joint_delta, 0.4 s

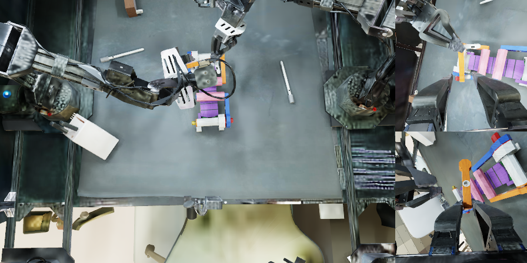R joints -30 11 7 48 67 -8, 77 -17 177, -52 47 -71, 57 -43 -70, 13. L joints -15 1 16 48 61 -44, 41 41 198, 56 -44 -70, -83 -28 -48, 33. Camera -291 28 1039, 18 1 -98, -1 -100 -1

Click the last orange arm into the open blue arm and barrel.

R500498500501499500487 L504505500501494497500
